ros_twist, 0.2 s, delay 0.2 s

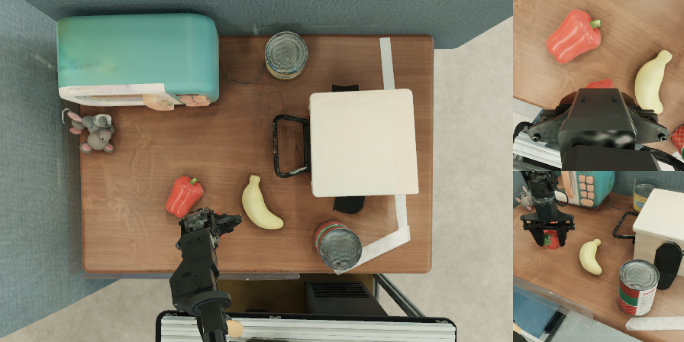R 236 92 61, -4 -1 -100, 45 -89 -1, 37. Camera 349 14 769, -3 2 -100, 4 -100 -2

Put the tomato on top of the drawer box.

twist: {linear: {x: 0.000, y: 0.003, z: 0.001}, angular: {x: 0.00, y: 0.00, z: 0.00}}
gripper: {position: 0.027}
